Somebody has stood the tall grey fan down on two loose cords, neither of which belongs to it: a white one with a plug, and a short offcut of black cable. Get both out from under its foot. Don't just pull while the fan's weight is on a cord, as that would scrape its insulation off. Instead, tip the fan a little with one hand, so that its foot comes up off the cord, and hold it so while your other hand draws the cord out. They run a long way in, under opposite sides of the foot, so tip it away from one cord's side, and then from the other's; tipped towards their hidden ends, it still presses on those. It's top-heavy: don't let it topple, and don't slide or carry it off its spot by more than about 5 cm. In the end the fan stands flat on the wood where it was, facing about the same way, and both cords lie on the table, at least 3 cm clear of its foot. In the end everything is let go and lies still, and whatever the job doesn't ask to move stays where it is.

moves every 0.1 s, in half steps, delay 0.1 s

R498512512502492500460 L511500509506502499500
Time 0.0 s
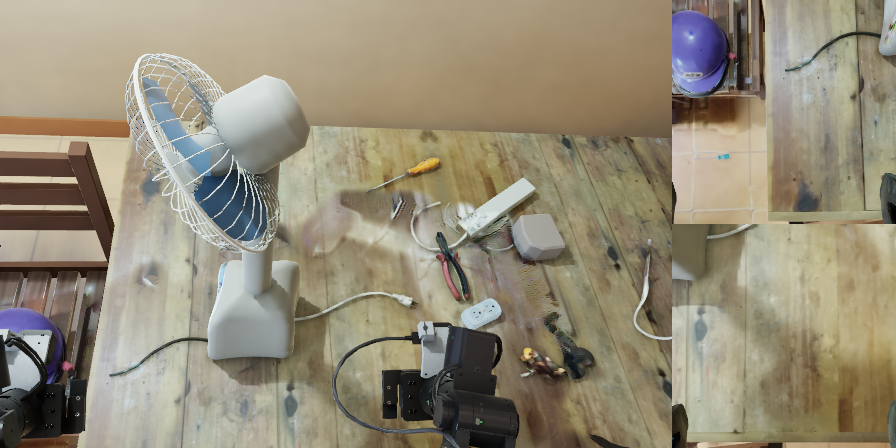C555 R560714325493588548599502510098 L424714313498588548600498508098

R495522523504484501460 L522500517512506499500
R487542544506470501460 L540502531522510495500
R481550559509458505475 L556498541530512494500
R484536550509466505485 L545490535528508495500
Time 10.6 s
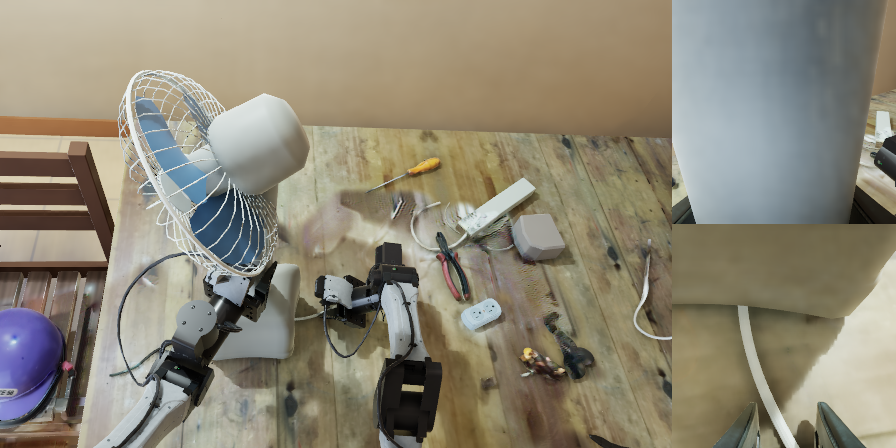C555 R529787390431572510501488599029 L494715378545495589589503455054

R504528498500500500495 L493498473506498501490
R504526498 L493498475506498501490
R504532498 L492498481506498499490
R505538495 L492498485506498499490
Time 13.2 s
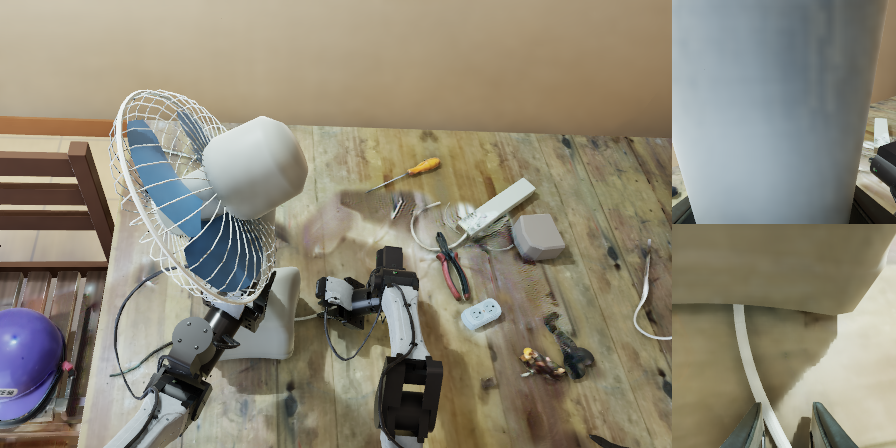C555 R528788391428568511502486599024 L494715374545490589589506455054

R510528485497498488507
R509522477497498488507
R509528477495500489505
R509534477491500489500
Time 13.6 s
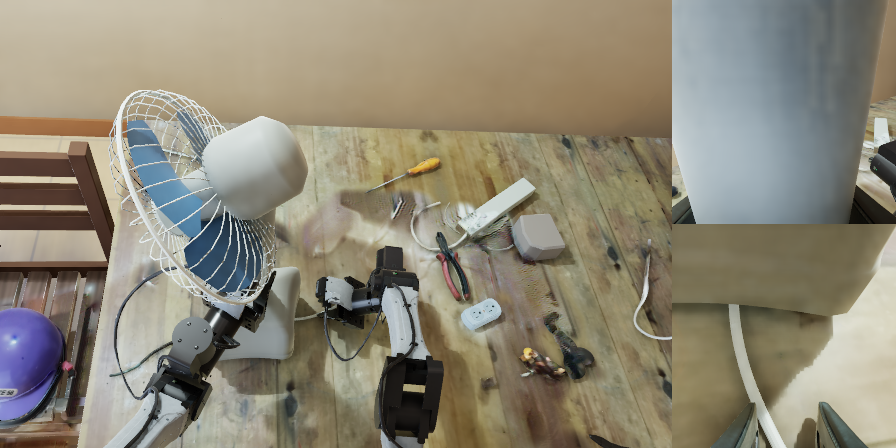C555 R528787391428568513502484599030 L494715374545490589589506455054

R509536479489500489495
R509538479489500489495
R509538479489500489471
R510536481491500489473
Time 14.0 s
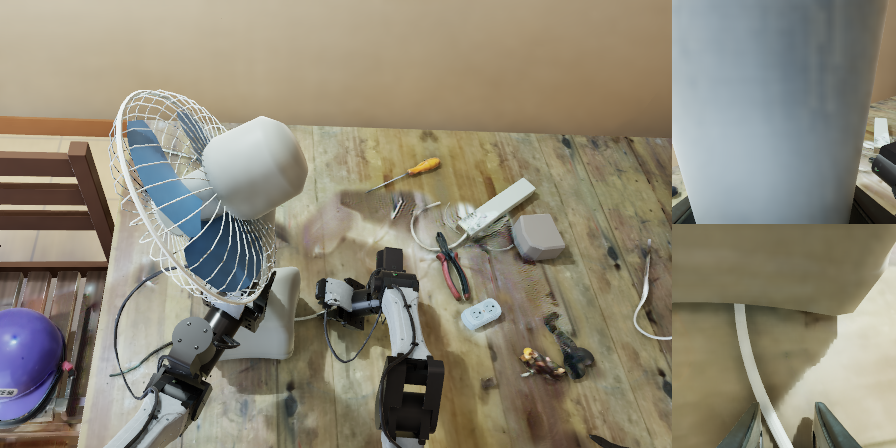C555 R528788390428568512502484599018 L494715374545490589589506455054

R508534485493500491490
R510534483491500491495
R510534483491500491495
R510534483491500491495
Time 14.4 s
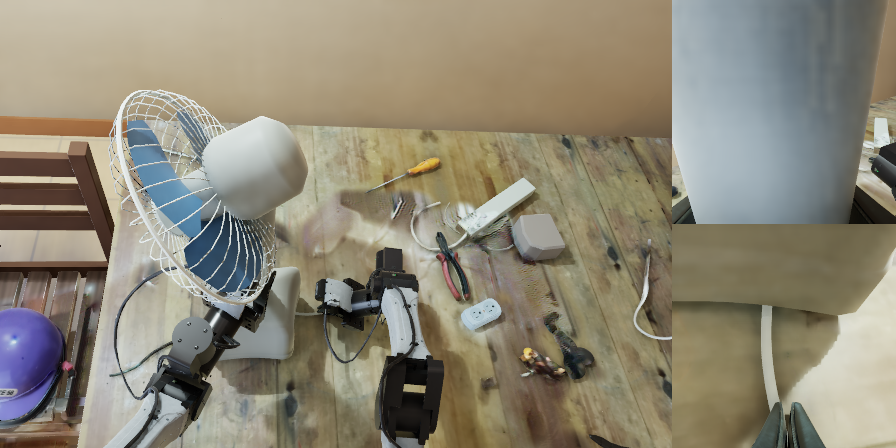C555 R528788390428568512501484599005 L494715374545490589589506455054

R510534483491500491495
R510534483491500491495
R510534483491500491495
R510534483491500491495
R510534483491500491495
R510534483491500491495
R510534483491500491495
R510534483491500491495
R505512493491500491495
R503492506489500491495
R508490515489508491495
R515492520491516495495
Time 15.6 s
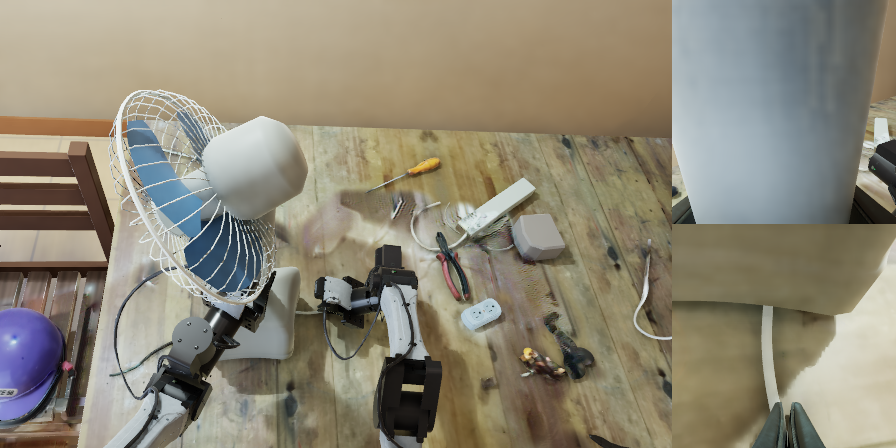C555 R528787392430570512501484599005 L494715374545490589589506455054

R518492518486530502495
R524490533488540503495
R526490545492548503496
R527488553496552502496
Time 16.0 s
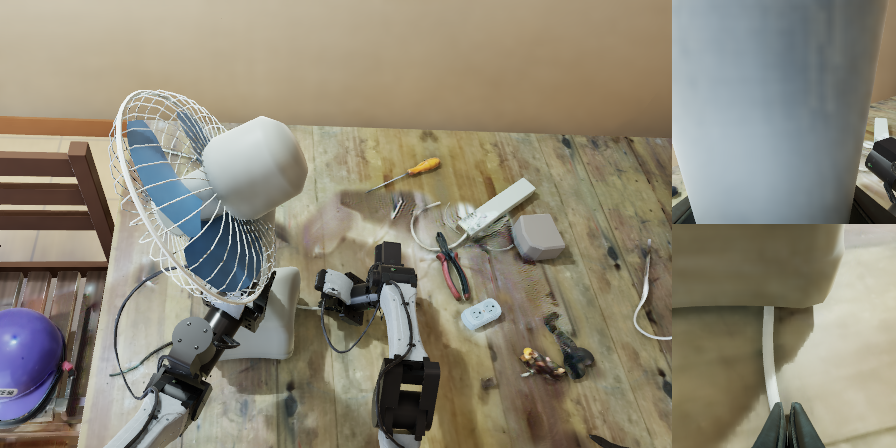C555 R529788394430570514512493599005 L494715374545490589589506455054

R532488562502554502496
R535488572506556499496
R540490578508558497496
R544490579507560495496
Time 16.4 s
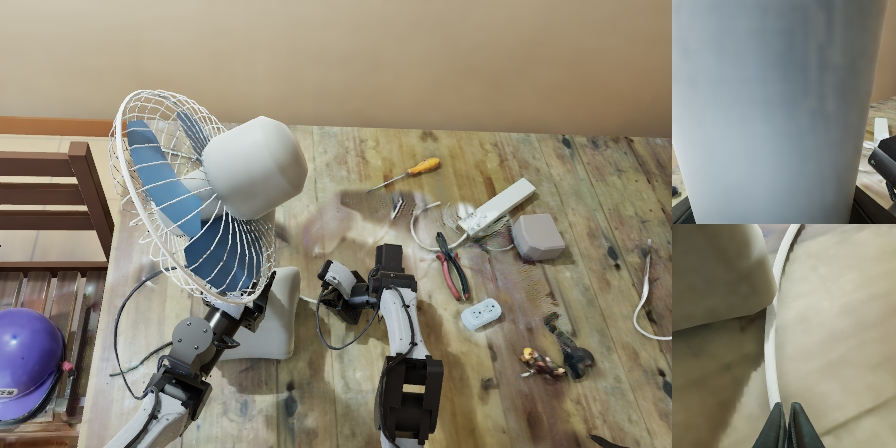C555 R529788398431569524534502594005 L494715374545490589589506455054

R546492577507562495496
R547492573505560493496
R544492561507548491496
R543494555507544491496
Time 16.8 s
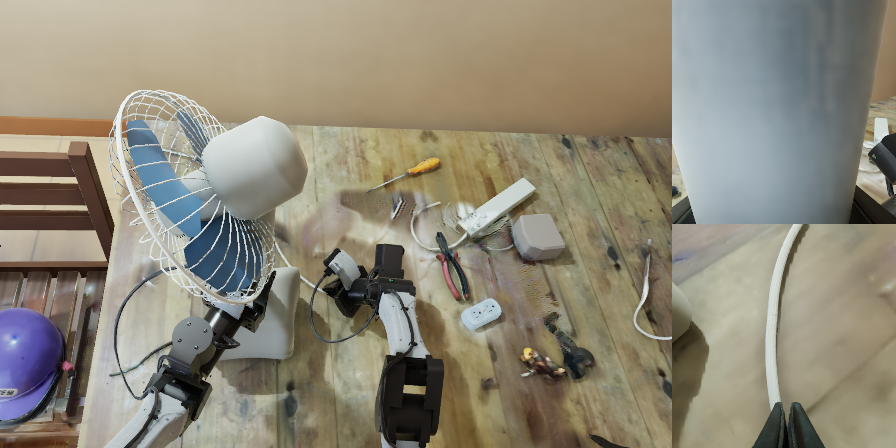C555 R532787405438568538556504583004 L494715374545490589589506455054

R538494544505538493496
R535494538503536494496
R535494536503534494496
R535494534503532494496
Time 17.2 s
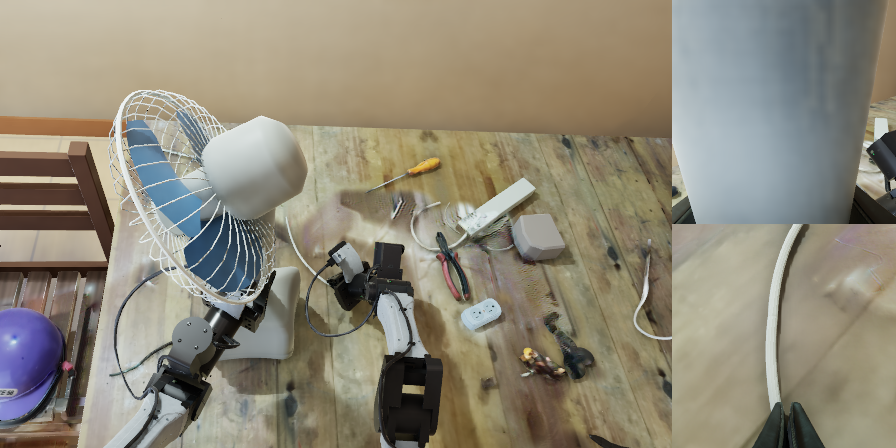C555 R534788410444569547568505574004 L494715374545490589589505455054

R534494532503532496496
R530494527503526496496
R523494519503518496496
R520494514503512496496
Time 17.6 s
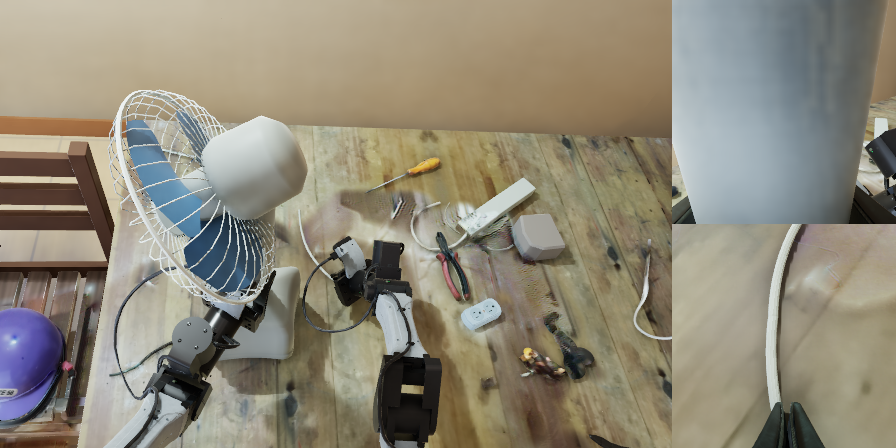C555 R536788413451570552576505565004 L494715374545490589589505456054

R517494510504508498496
R515494510505508495496
R515494510505506495496
R515494508503506496496
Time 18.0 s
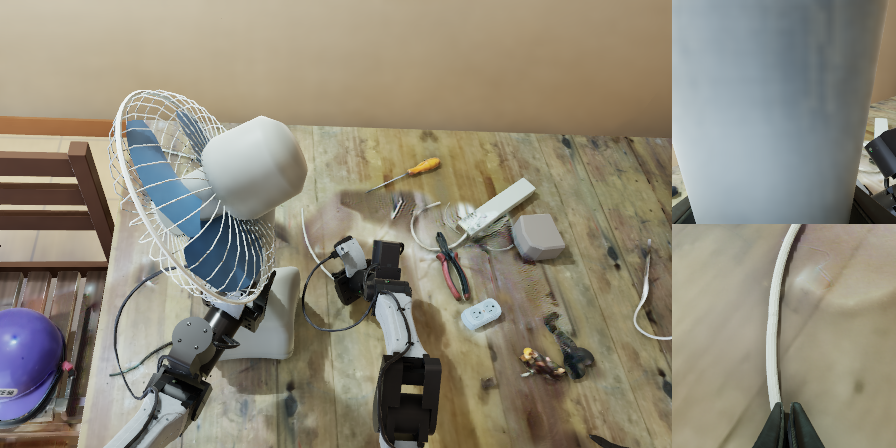C555 R537788413452570553577505563004 L494715374545490589589505456054

R513494506503504496496
R510496503
R508496501
R506494499
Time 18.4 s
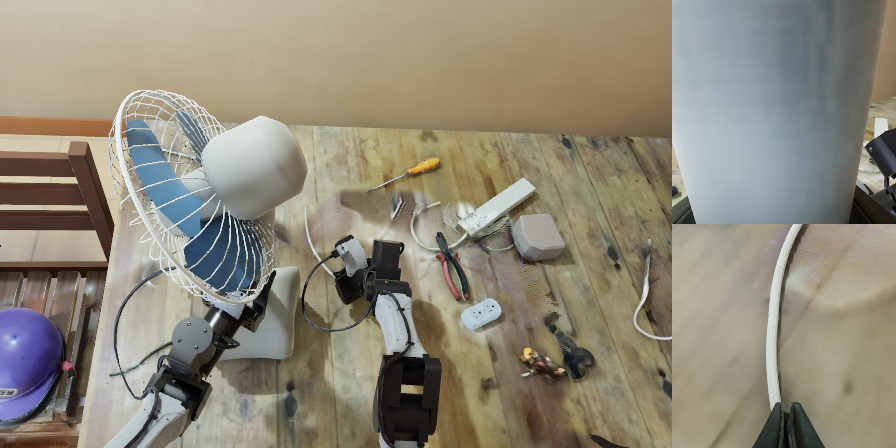C555 R538788414454570555578503562004 L494715374545490589589505456054

R506496499
R506496499
R506496499500502500531 L501500508498500500490
R506496499500502500531 L502500514
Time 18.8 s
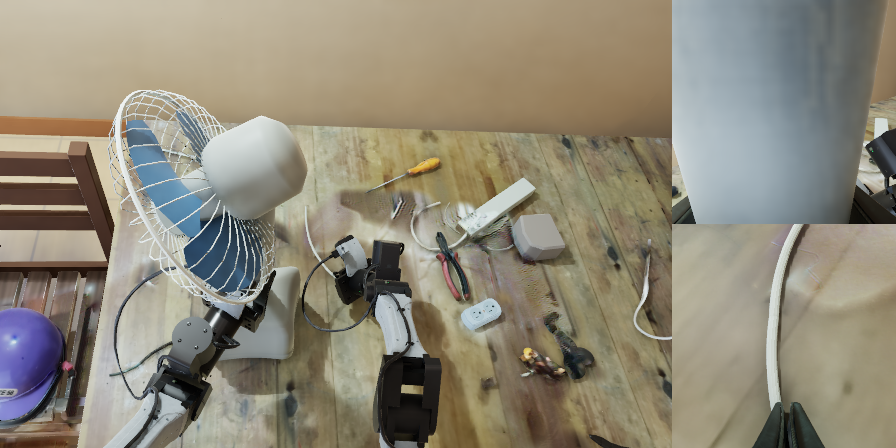C555 R538788414455570555578502562008 L494715374545490589589505456054

R504492500500500500522 L502502528494500501490
R498492496 L503502538490500501490
R499482492 L503504542488500501490
R502470488 L503504542488500501490
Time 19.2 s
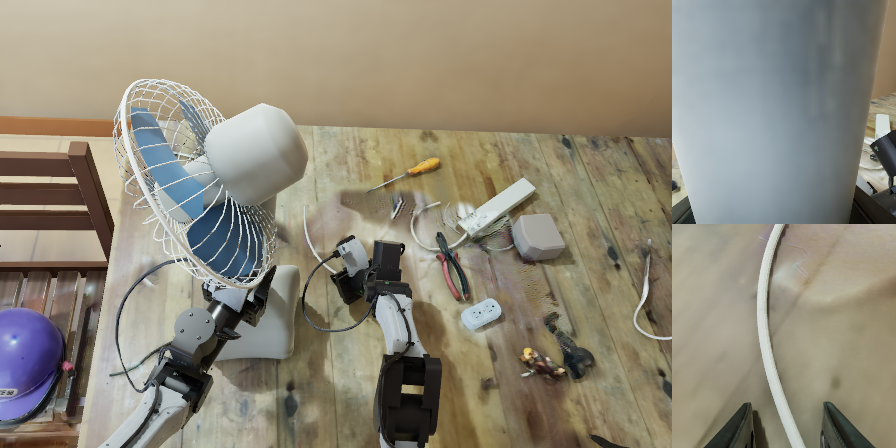C555 R539788415456570556579501561034 L494715377544494589590503456054

R508456483 L503504540488500501490
R509440479 L505506540488500501490
R508426481 L504506536490502501490
R504412485508496503500 L504504530492502501490
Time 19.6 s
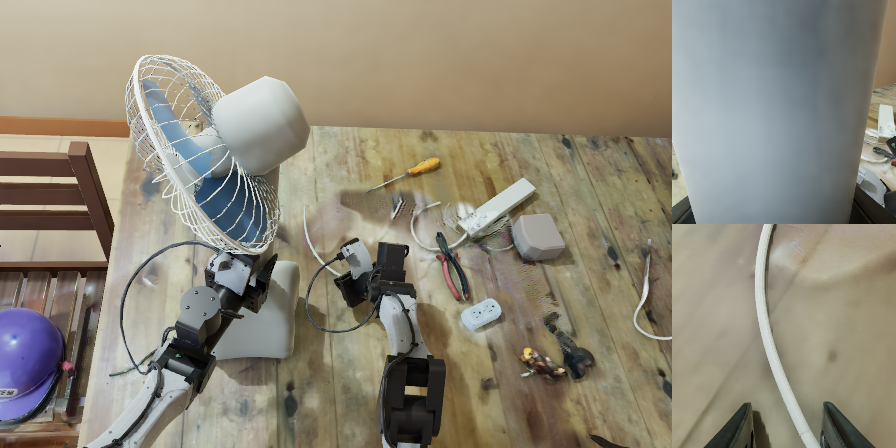C555 R542788411457573554580504559034 L494717384544501590590500456054

R498404486513494504500 L504504520494502503490
R494404485513494504500 L507504511
R489400477517494508500 L507504507
R484398470522494511500 L506504503
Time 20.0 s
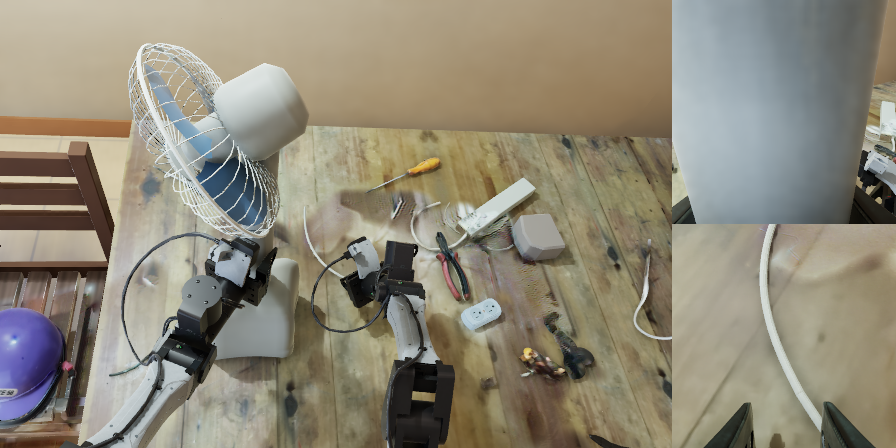C555 R544780408458573554581504558034 L494717386544504590590498456054

R479392462528494517500 L506504503498502502540
R474378467537496520500 L506504501498502502540
R472368471541496521500 L499502478498504502532
R471362475543496521500 L500496452500508502507
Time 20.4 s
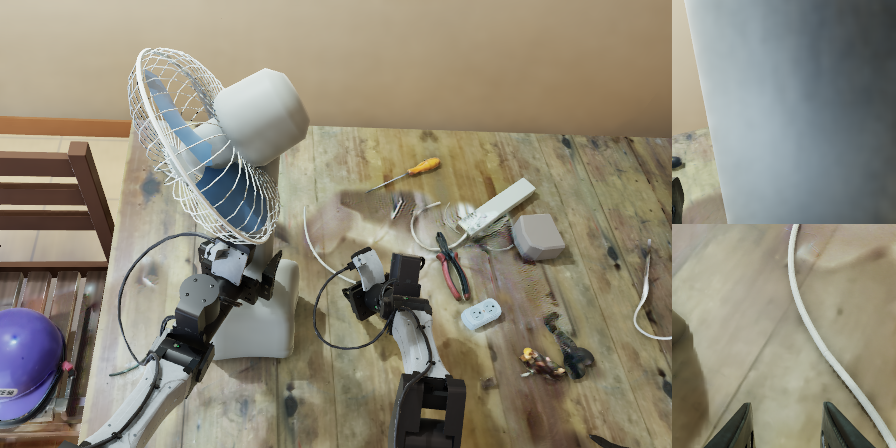C555 R544773397456570557582505557034 L491718387541505591591498459093

R471366481543496521500 L494494424500510502500
R473376481541496521500 L488476407506510499500
R476392485534496518500 L493458412510512499500
R476396483533494518500 L489458415512512499500
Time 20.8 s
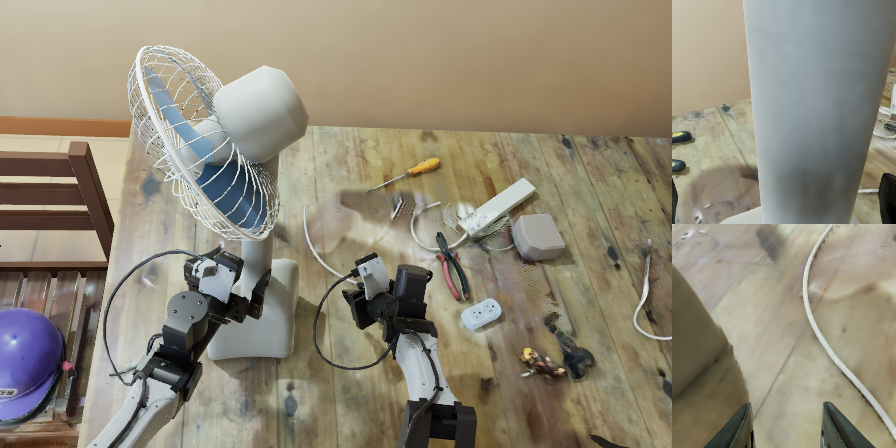C555 R542761390453559566583503556034 L486722378539511591592497461097

R475396481533494518500 L487470415512514499500
R477400479532494516500 L488484423510514499500
R474392473534494516500 L483494430503524506460
R472384467534494518500 L480498436498534512460
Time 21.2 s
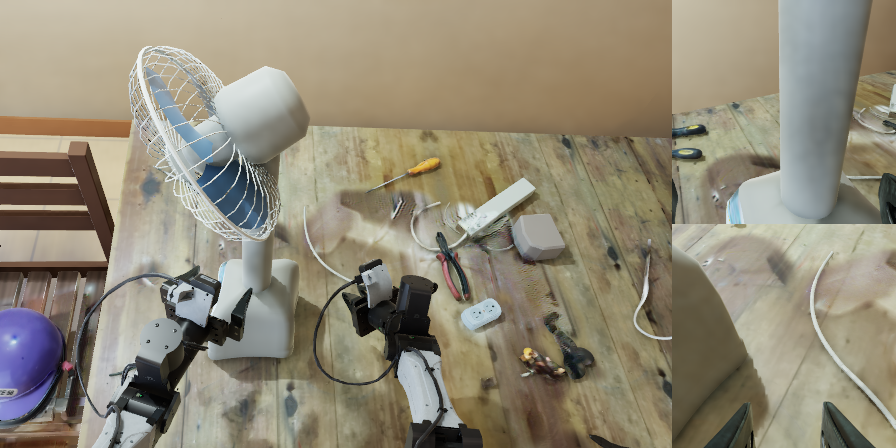C555 R541754385452552570584504555034 L479720367538509592593498462088

R465380460536494518500 L468514441490544519460
R459378459539494519500 L470534441483552524476
R463398474534494516500 L498540452482548520485
R454402473532494516540 L508548453481552523500
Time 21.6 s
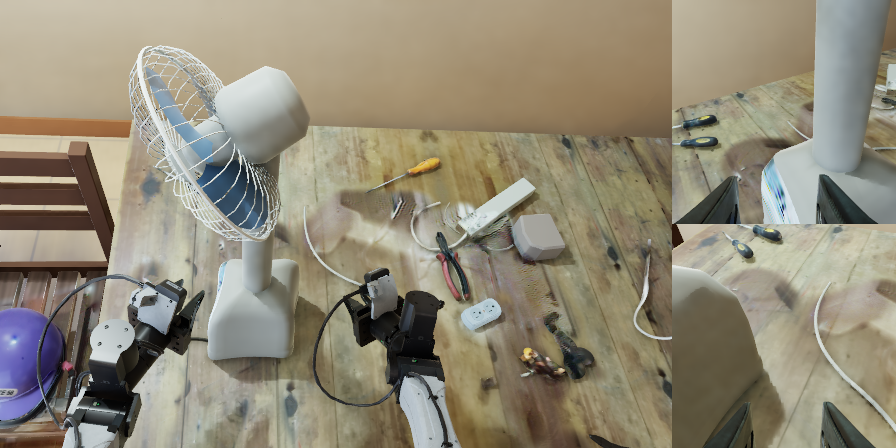C555 R540744378451542577585503552034 L465721363544517588589503455037

R444402469532494516540 L506540455481556523500
R432400458532494516540 L493542463481560525500
R430392458536496516524 L482556468477560525500
R432396468536498516515 L492580471475560523500
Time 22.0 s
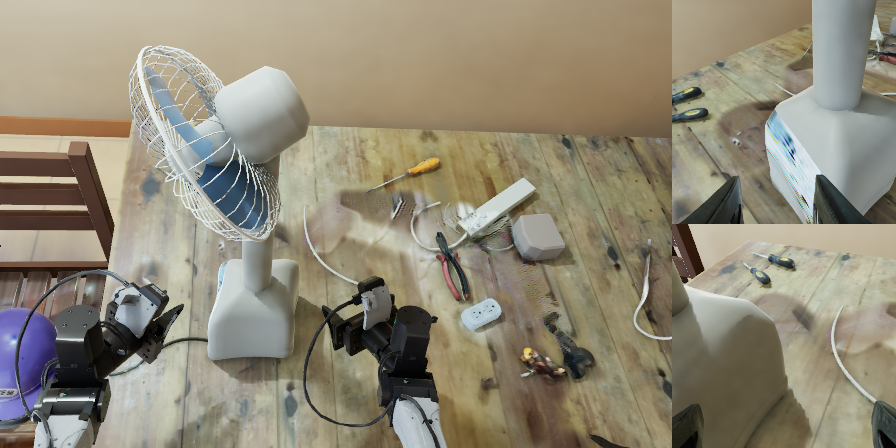C555 R533737371448532579584505553088 L458727360554531578581509441035

R434408474532500514500 L498594468472558522500
R445422483528500513500 L508582467478552515500
R448426484526502511500 L509574473481550512500
R448428484526502511500 L505570479483548510500
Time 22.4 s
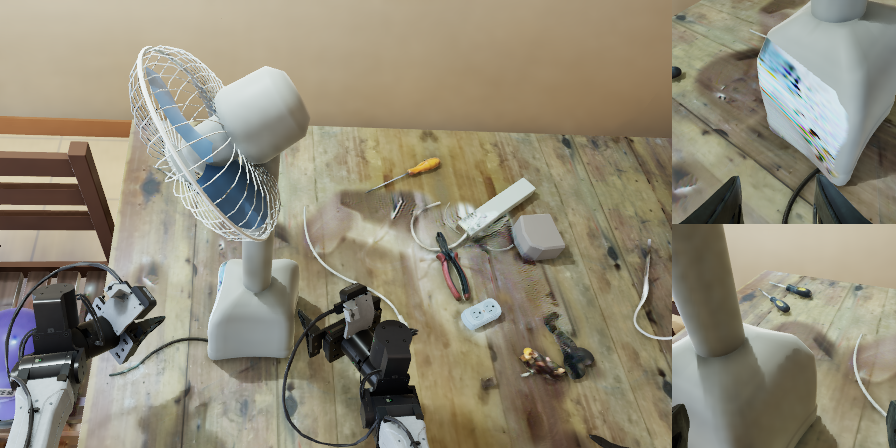C555 R524730366447523581584504554097 L450741361560550563568510427035

R445428481526502511500 L504568487485546508500
R441426483526500513500 L503576490483546508500
R440426489526502513500 L504578487481546508500
R443426493526502513500 L509568489483542506500
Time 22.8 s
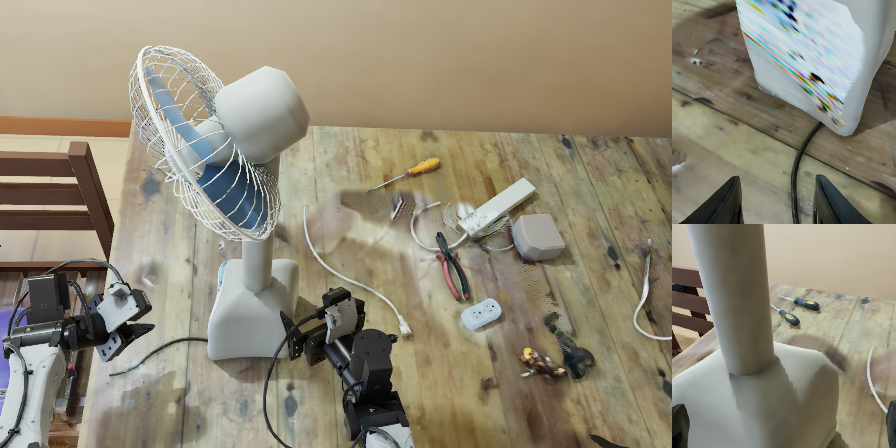C555 R516727364447518583584504554097 L445753363563561548555509417035

R450432500524502513500 L508564487483538506500
R459438509522502511500 L510558483482534504500
R464442515521502509500 L510550485482530504500
R464446517519500510500 L512544484484526500500
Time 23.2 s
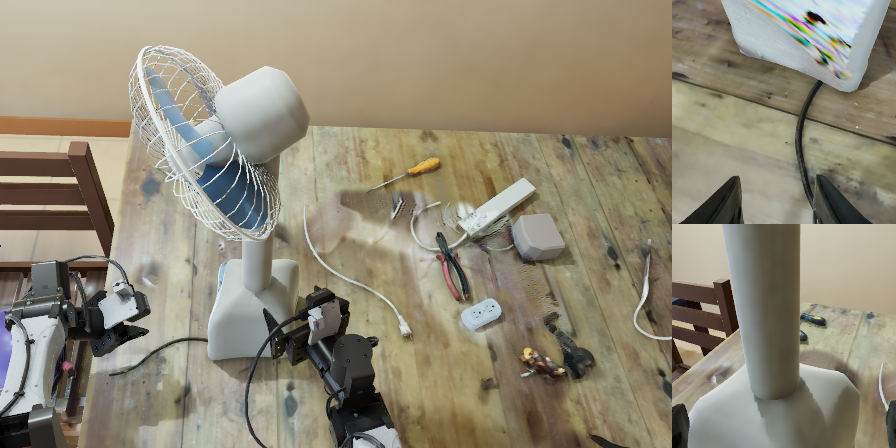C555 R509724363448513584585503553097 L441763365563570535542508409035

R468442514519498510500 L516534482486522498500
R471436514519498510500 L518528482487518496500
R475436513519498510500 L520522483487516494500
R474440515517496508500 L523520487489514493500
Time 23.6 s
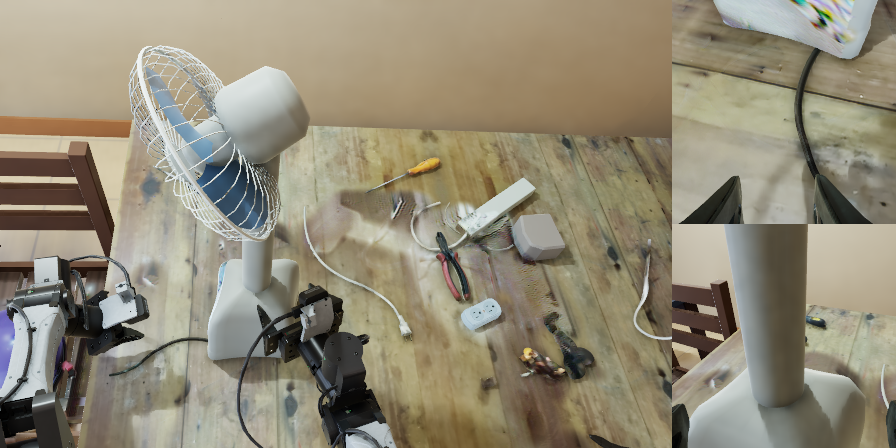C555 R507724364449513585586503551097 L439769366561574527535506406035

R473444513517496508500 L523518489489514491500
R473446513517494508500 L523520487489514491500
R473448511515494508500 L523520489489512491500
R475448511515494508500 L525518487489512491500
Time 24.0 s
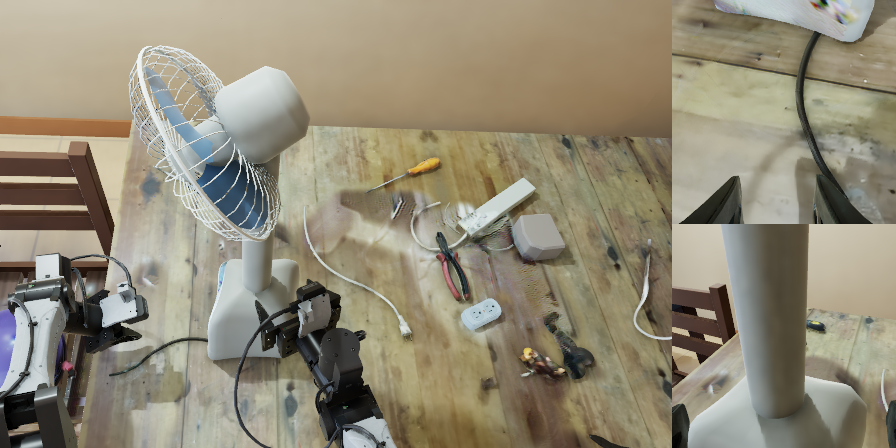C555 R506724366449512585586503551097 L437771366560577524531505405035

R475444507517494508500 L526512485489510489500
R476446505517494508500 L528506484490508487500
R478448503517494508500 L532502484492506487500
R478448505515494508500 L532502484492506487500
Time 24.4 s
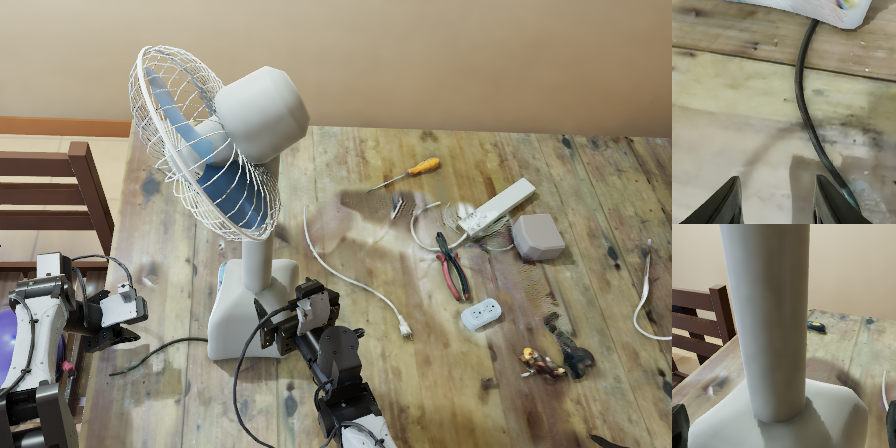C555 R505723367449512585586503551097 L436773366559578521529504404035

R478448503515494508500 L532502486492506487500
R482454502513496506500 L532502486492506487500
R488470500511496505500 L531500488494506487500
R494486499 L527500491495504489500
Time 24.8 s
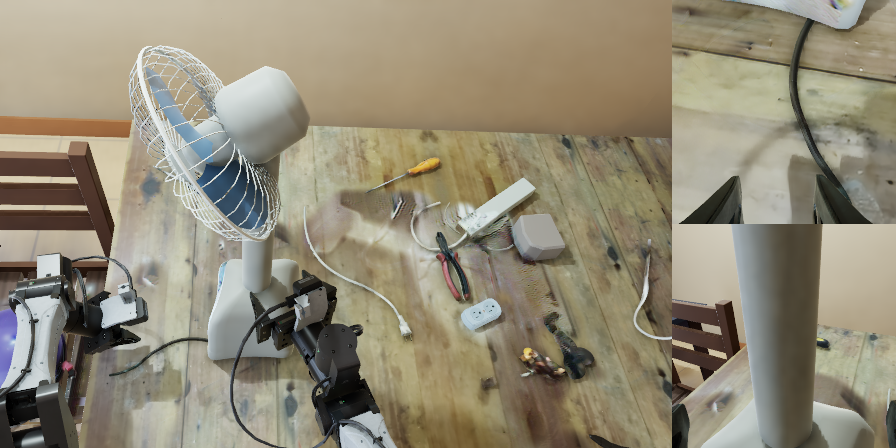C555 R503718367448506585585502552097 L437773365560578520529502404035

L520500496497504490500
L516498498499502494500
R500506500 L510498501
R500504500 L504496503
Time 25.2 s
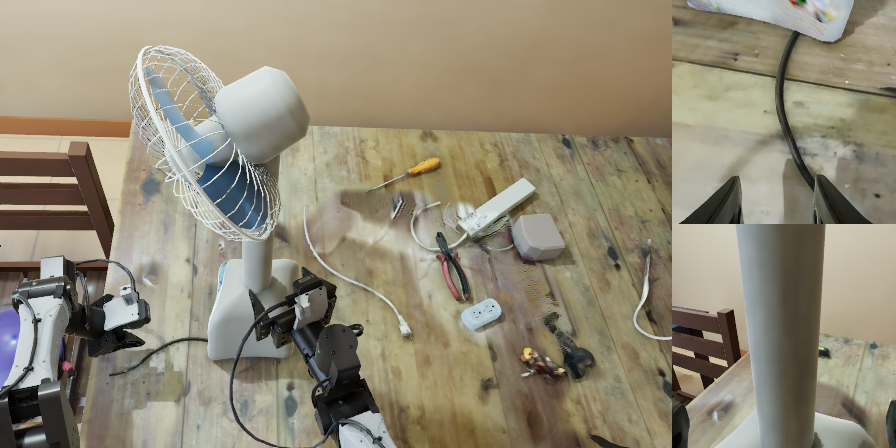C555 R503716367447503585585502552097 L439774364564575517527499404035

R500504500 L500496502
L498498502
L496498502
L496498502
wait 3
